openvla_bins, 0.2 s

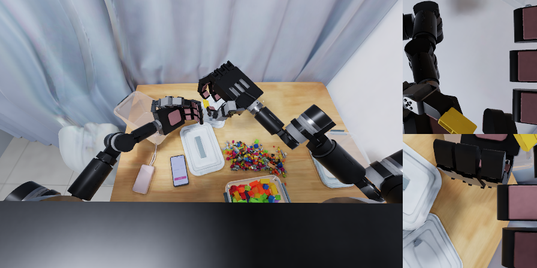R 28 -120 669, -98 18 12, -7 -78 62, 26, tips -24 91 162, -17 134 161, -41 136 122, -37 154 95. L -30 -118 728, 46 -85 -26, -79 -26 -55, 41, tips -20 -99 157, -32 -140 157, -38 -160 131, -36 -178 104. Base. Camera 904, 0 -50 -86

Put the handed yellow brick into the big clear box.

128 128 128 128 128 128 55 128 128 128 128 128 128 128 128 128 128 128 128 135 129 120 123 128 122 83 128 128 128 128 128 128 128 128 128 128 128 128 128 128 128
